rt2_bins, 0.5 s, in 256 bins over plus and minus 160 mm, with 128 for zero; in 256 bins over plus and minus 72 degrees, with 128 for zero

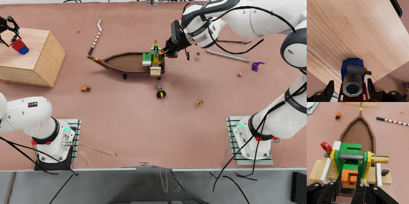R 412 -58 170, 1 71 -71, 100 -1 0, 29. L 412 691 285, -19 -17 -97, 69 -73 0, 64. Camera -225 8 1027, 37 -1 -93, -2 -100 0

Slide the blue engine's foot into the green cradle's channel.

0 128 128 128 128 128 128 254 128 127 126 128 128 128 69
